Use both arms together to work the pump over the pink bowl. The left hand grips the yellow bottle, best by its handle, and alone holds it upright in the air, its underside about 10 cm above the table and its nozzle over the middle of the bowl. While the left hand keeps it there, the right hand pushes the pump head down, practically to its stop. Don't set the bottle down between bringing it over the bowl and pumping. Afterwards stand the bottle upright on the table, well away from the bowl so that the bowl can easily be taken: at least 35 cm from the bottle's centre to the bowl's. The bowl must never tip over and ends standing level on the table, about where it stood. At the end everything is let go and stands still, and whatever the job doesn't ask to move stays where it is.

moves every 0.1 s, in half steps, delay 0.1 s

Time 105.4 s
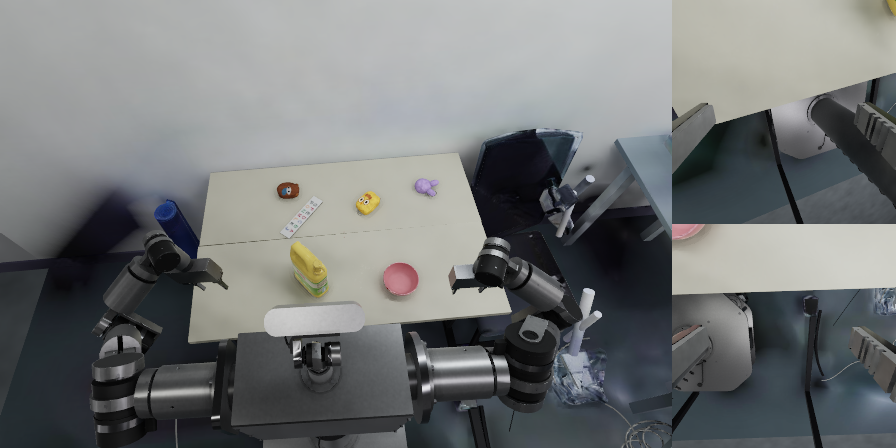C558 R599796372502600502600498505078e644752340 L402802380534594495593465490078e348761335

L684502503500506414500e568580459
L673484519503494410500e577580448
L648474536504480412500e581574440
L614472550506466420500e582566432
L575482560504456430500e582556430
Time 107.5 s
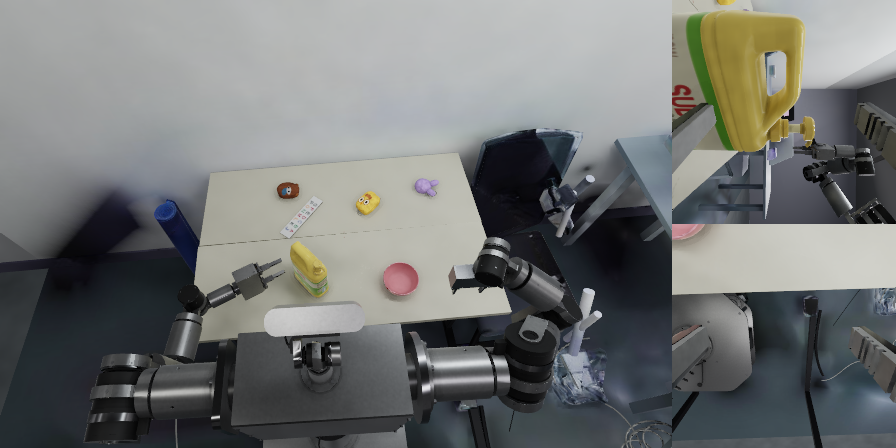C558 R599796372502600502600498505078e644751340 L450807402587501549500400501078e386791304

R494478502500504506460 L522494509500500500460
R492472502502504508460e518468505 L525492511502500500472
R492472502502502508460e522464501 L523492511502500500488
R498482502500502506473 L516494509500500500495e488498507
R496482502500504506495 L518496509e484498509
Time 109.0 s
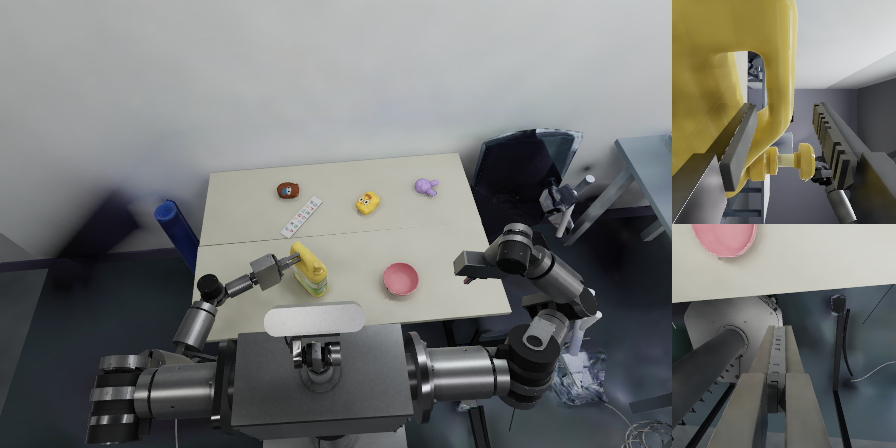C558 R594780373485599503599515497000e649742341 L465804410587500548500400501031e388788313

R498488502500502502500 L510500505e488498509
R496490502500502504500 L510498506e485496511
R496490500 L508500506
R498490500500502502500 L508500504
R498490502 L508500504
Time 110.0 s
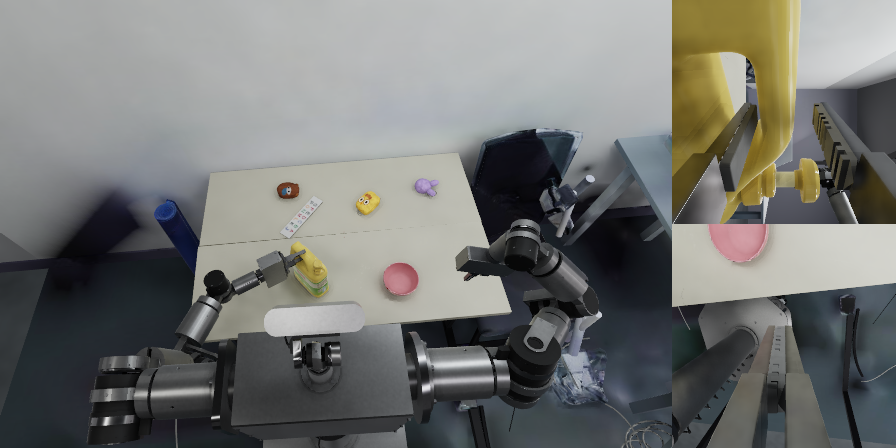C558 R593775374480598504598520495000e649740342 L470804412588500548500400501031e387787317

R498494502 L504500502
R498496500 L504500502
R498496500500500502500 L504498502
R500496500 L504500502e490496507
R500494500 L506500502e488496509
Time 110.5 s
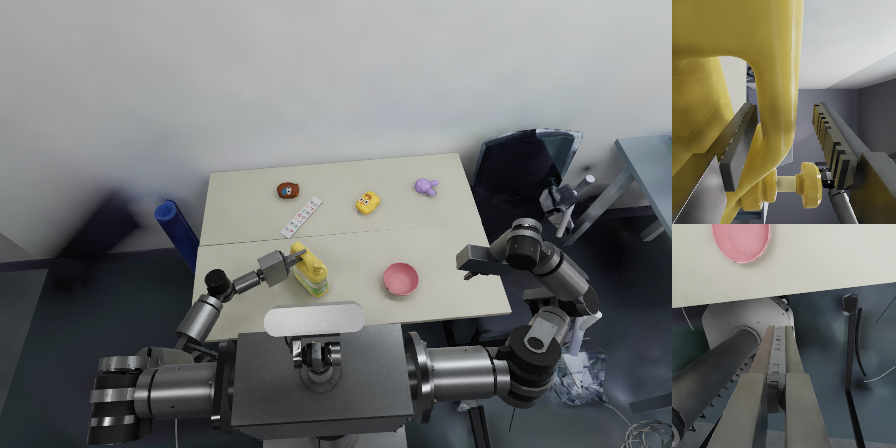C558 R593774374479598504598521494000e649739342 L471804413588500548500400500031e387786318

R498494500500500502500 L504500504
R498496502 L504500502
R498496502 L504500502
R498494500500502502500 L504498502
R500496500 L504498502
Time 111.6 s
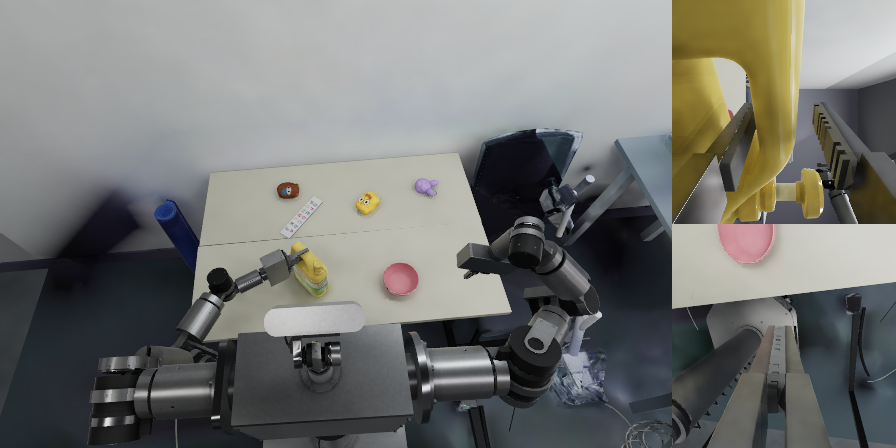C558 R592772374477597504597523493000e649739342 L472805414587501548501400501025e386786320

L500498500500500500481
L500500500500500500481
L500500500500500500481
L498496500500486498490
L496492502500474498490
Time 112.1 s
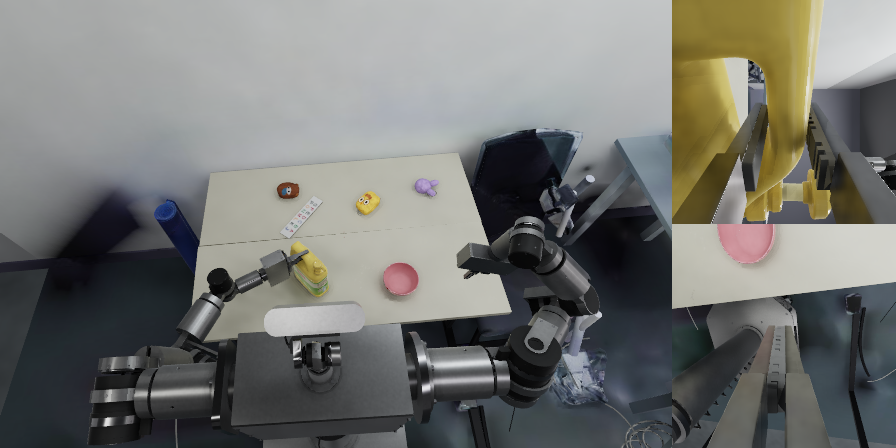C558 R592772374477597504597523493000e649739342 L472805414587501548501400500019e386786320

L496500498500472500490
L496502498500470502490
L496502498500470500490
L496502496500472500490
L496502498500470500490e501508472
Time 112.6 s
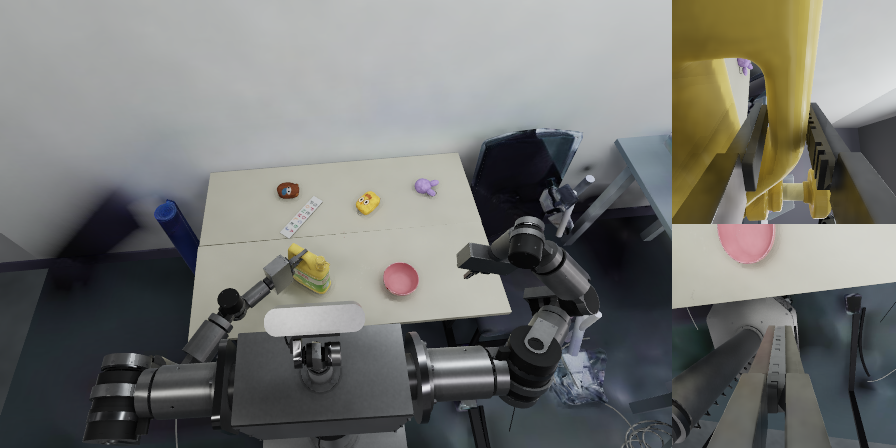C558 R592772374477597504597523493000e649739342 L471804414570501572501400500019e390791305

L498500496500470500490e509506474
L498502498496484498490
hold
Le508500494
Le515502489
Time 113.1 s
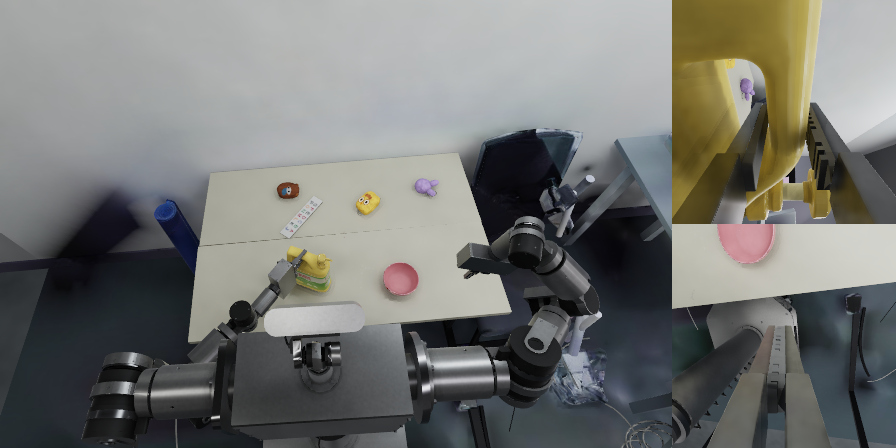C558 R592772374477597504597523493000e649739342 L470804414558501581501400500019e390792301

hold
hold
hold
hold
hold
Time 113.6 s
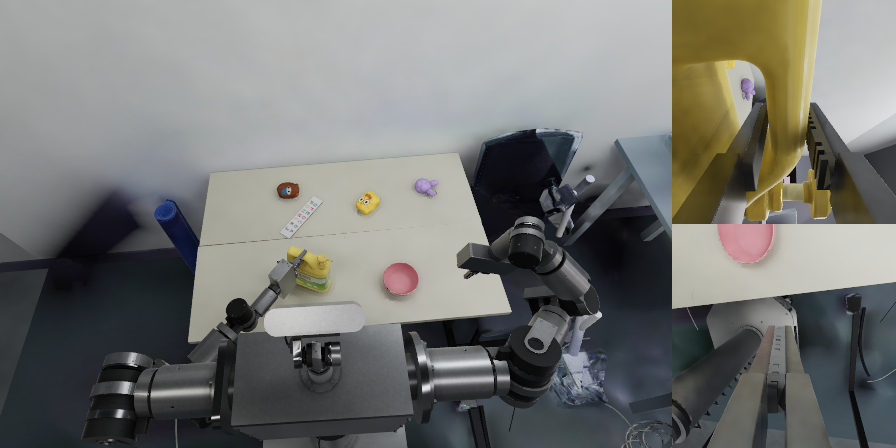C558 R592772374477597504597523493000e649739342 L470804414558501581501400500019e391792301

L498500500500500500514
L500500500500500500512
L500500500500500500505
hold
hold
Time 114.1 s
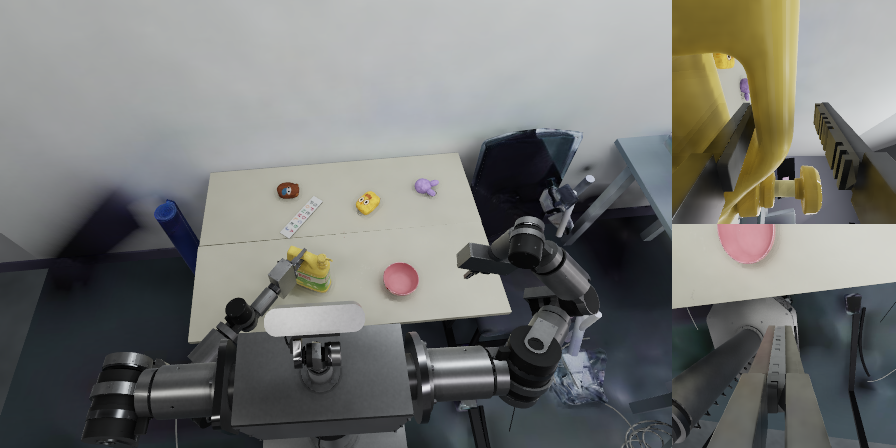C558 R592772374477597504597523493000e649739342 L470804414558501581501400501032e391792301

hold
L498502500500512500500
L498502500500524500500
L496502500502530500500
L496502500502530500500
L498500500500528500500
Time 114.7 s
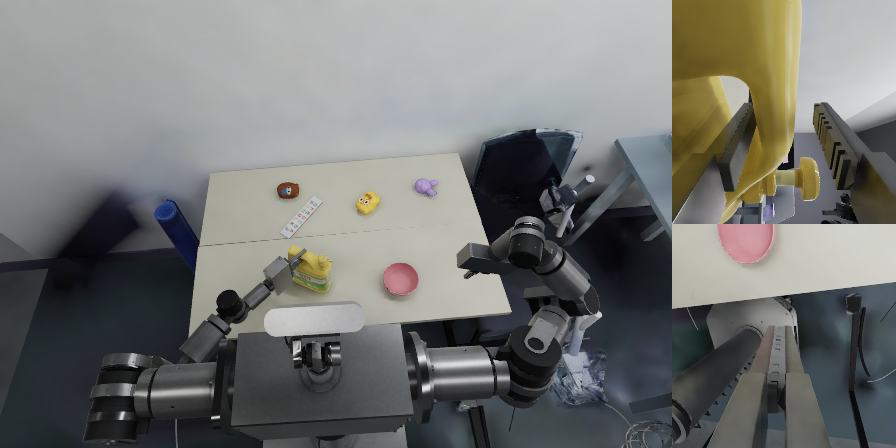C558 R592772374477597504597523493000e649739342 L470804413571500570500400500031e386791307

L498500500500530500500
L496500502500530500500
L496498502500528500500
L498498502500516500500
L498498502
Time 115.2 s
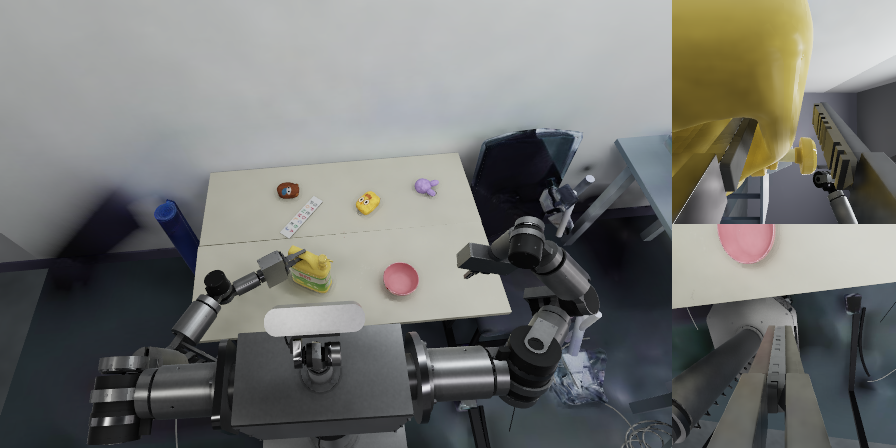C558 R592772374477597504597523493000e649739342 L470804413587500550500400501031e382786319

hold
hold
hold
L502500502
L504502502
L504502502
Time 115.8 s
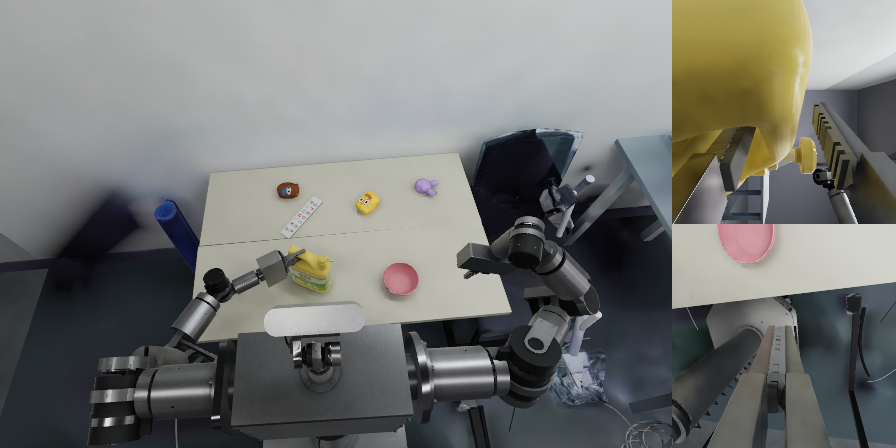C558 R592772374477597504597523493000e649739342 L470805413587500549500400501031e382785320

L504502502
L504500502
L504500502
hold
hold
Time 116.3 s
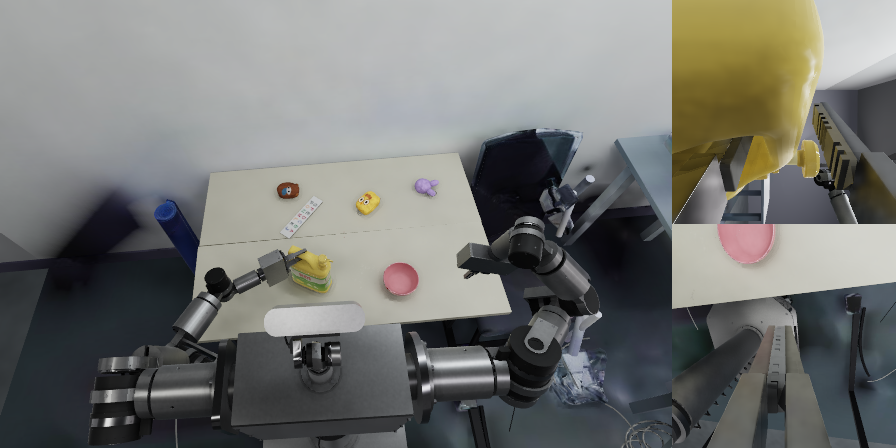C558 R592772374477597504597523493000e649739342 L471805414587500549500400501031e383785321

hold
hold
L500500500500500500469
L500500500502500500469
L500500500500500500482
L500500500500500500482
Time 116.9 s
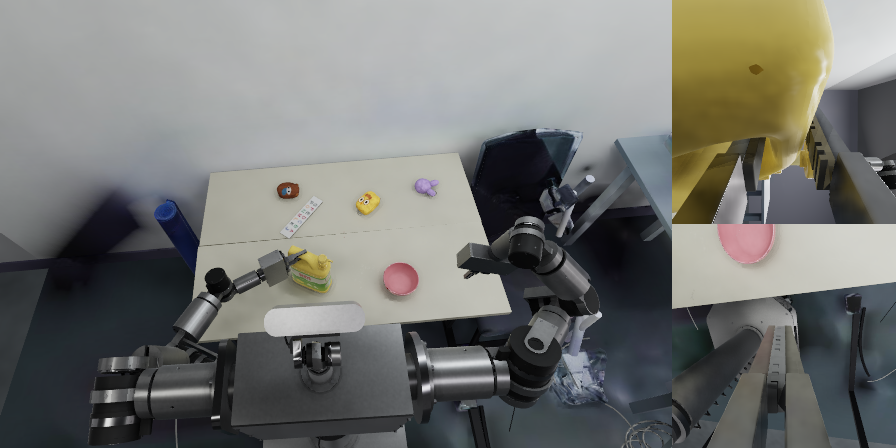C558 R592772374477597504597523493000e649739342 L471805414587500549500400501019e383785321

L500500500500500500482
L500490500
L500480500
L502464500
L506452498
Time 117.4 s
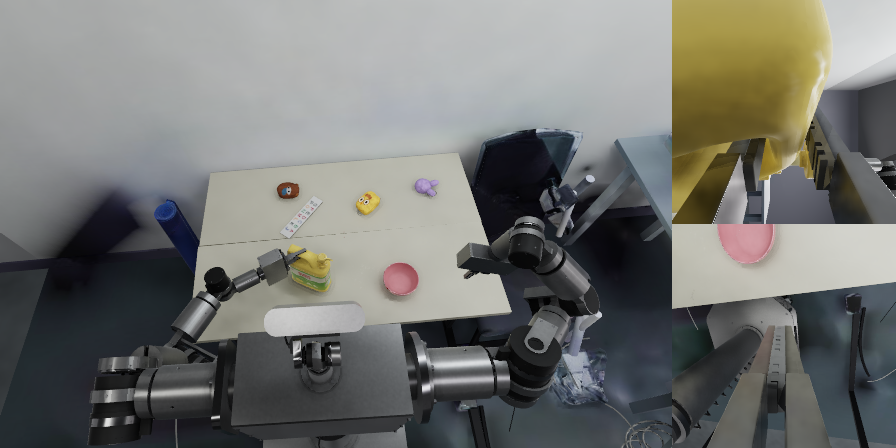C558 R592772374477597504597523493000e649739342 L470802414587501549501400500019e381785321

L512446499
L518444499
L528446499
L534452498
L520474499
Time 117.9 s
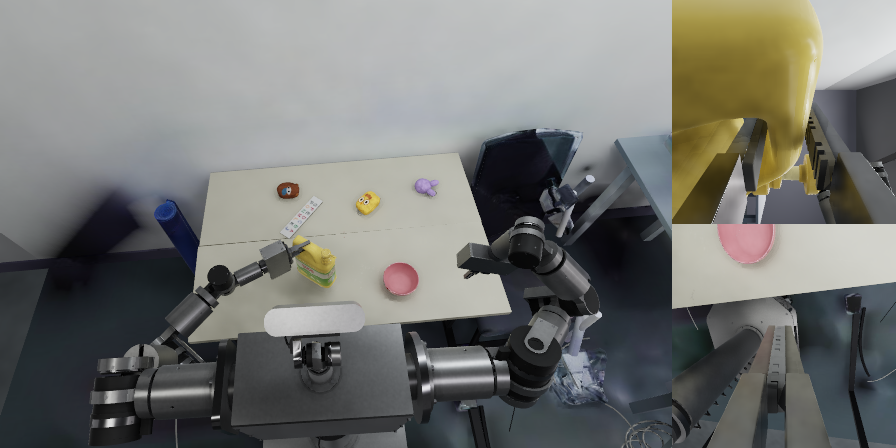C558 R592772374477597504597523493000e649739342 L476789414587501549500400500019e374782325

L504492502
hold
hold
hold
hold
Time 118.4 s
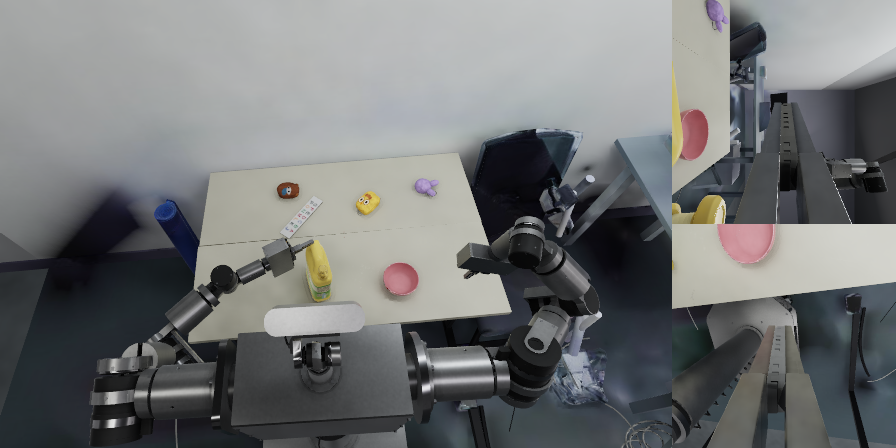C558 R592772374477597504597523493000e649739342 L478786414587500549500400500000e373780327

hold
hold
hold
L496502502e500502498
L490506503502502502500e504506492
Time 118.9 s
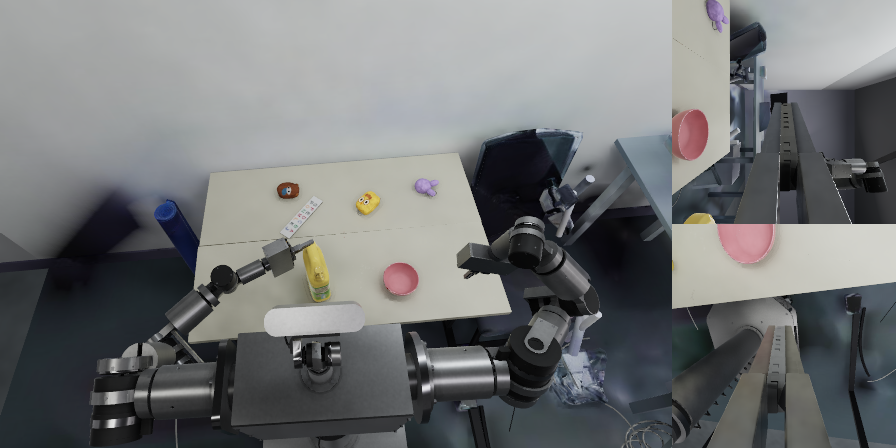C558 R592772374477597504597523493000e649739342 L478786414587500549500400500000e373781327

L480510505504504504500e511510487
L472518505504504502500e517514479
L464528500502504502500e521516475
L458536492500506502500e526518469
L455542482500508502500e530518467
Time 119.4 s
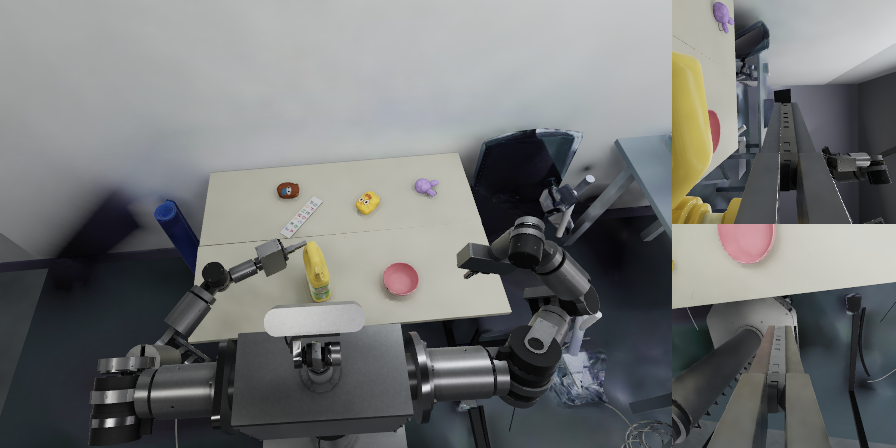C558 R592772374477597504597523493000e649739342 L470790414589501546502400498000e377783323

L455546472498508500500e532518466
L458548464496508498500e532516466
L464546458496508498500e530514469
L472538459496506496500e525510471
L480528465496504496500e519508477
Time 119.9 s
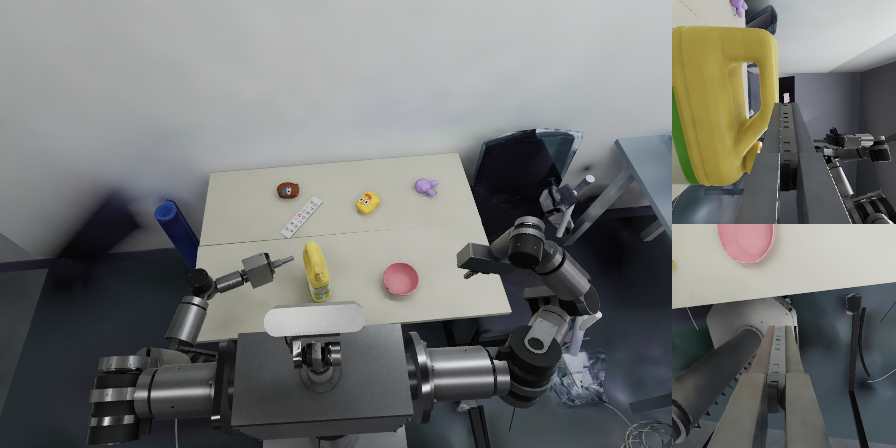C558 R592772374477597504597523493000e649739342 L460801407592501540502400499000e384787315

L489516477e511504487
L496506492e504502496
hold
hold
hold
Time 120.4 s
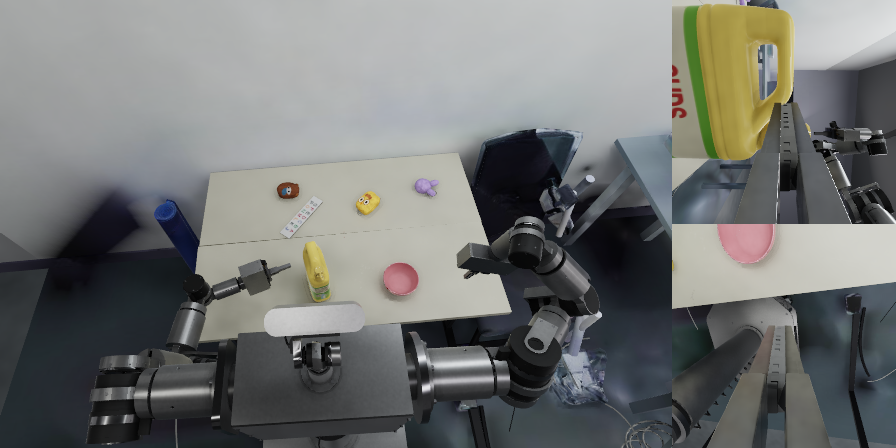C558 R592772374477597504597523493000e649739342 L457805402593500538500400501000e387788312

hold
L512500505500500500530
L522500509500500500530
L525498511500500500515
L525498511
L518498507e489496513
L518498507e485496513
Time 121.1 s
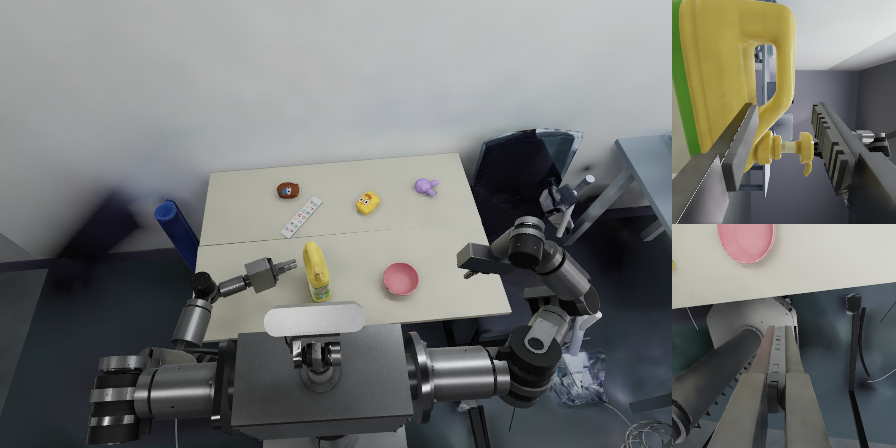C558 R592772374477597504597523493000e649739342 L462805404593500538500400501030e389788314

L521500511
L525498511
L525498511
L518500507
L516500507e491494516
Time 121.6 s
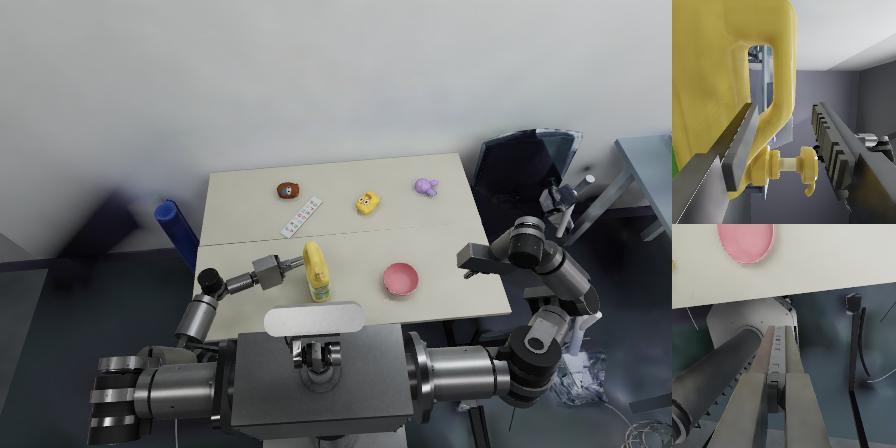C558 R592772374477597504597523493000e649739342 L468805407593500538500400501030e390786318

L518500507e489494517
L518500509
L518498507
L516498507
L514500505
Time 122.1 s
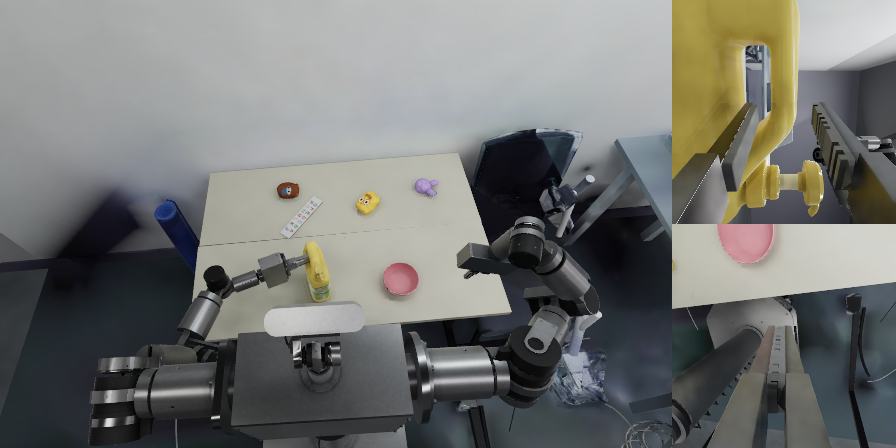C558 R592772374477597504597523493000e649739342 L473805408593501538500400501030e390785321

L510500505e489494513
L510500505e487494515
L508500506
L510500505
L510500503
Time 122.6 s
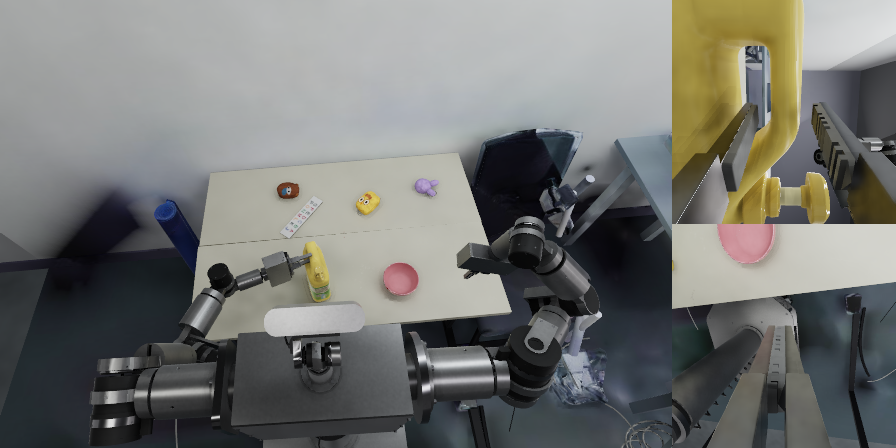C558 R592772374477597504597523493000e649739342 L475805409593501538500400501030e389784323

L508498502
L506498502e491494514
L506500504e489492513
L504502504
L504500502
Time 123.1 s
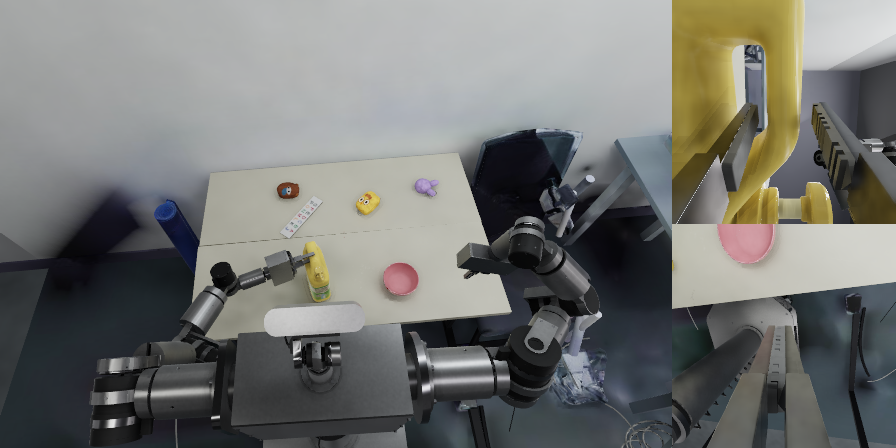C558 R592772374477597504597523493000e649739342 L478805410593501538500400501030e389783325

L504500502
L506500502
L506498502
L504498502e489494511
L504500502e487494513
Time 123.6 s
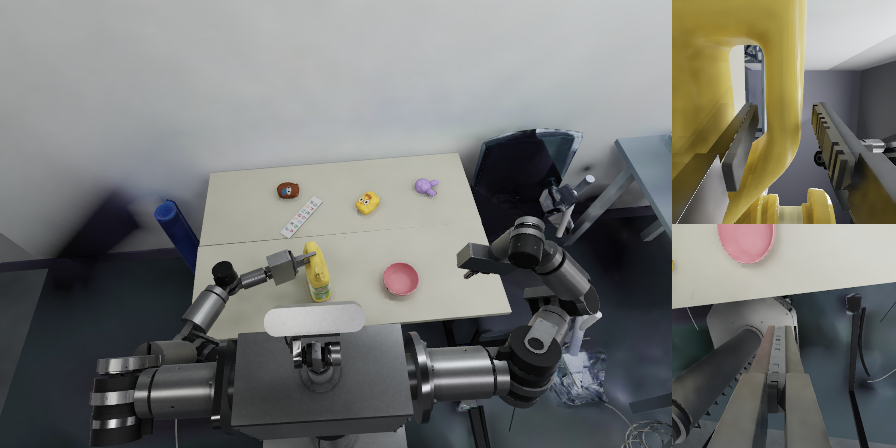C558 R592772374477597504597523493000e649739342 L479805411593500538500400501030e389782326

L502502502
L504500502
L504500502
L504500502
L504500502
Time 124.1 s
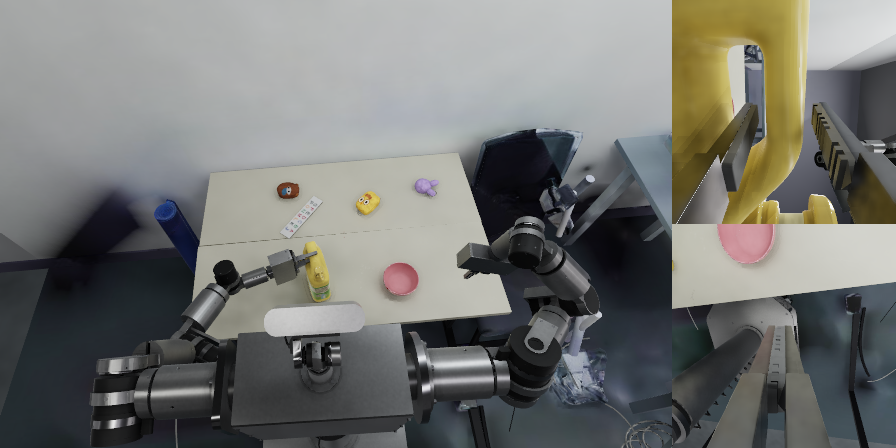C558 R592772374477597504597523493000e649739342 L480805411593501538501400501030e388781328

hold
hold
hold
hold
L500500500500500500470
L500500500500500500470
